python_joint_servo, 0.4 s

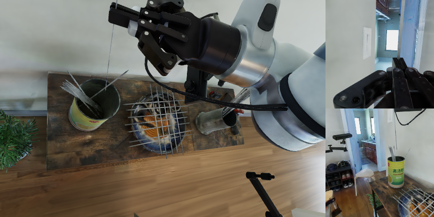R joints -15 2 2 -106 81 96 -108, 624 119 556, 27 94 -19, -96 28 0, 4. Camera 447 197 769, 20 -51 -84, -12 -86 49
arm.servo_j([-0.262, 0.032, 0.041, -1.852, 1.419, 1.680, -1.891])
arm.gripper.move(0.004)

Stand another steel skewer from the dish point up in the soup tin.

arm.servo_j([-0.258, -0.010, 0.043, -1.910, 1.417, 1.725, -1.887])
arm.gripper.move(0.000)
